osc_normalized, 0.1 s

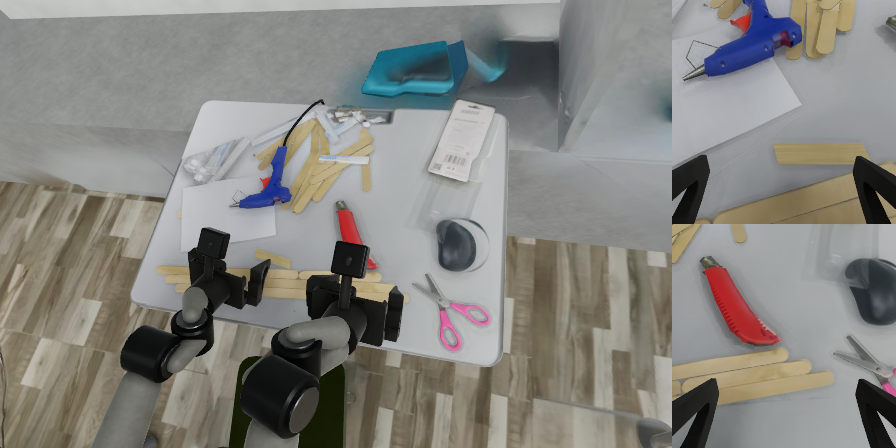R 580 -236 112, 68 -5 -73, -7 -100 1, 89. L 617 5 52, 78 -8 -62, -17 -98 -8, 89. Camera 436 -351 729, 35 26 -90, 19 -96 -20

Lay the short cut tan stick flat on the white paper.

[0.000, 0.000, 0.000, 0.000, 0.000, 0.000, -0.99, 0.006, -0.017, -0.005, -0.011, 0.001, 0.022, -0.99]
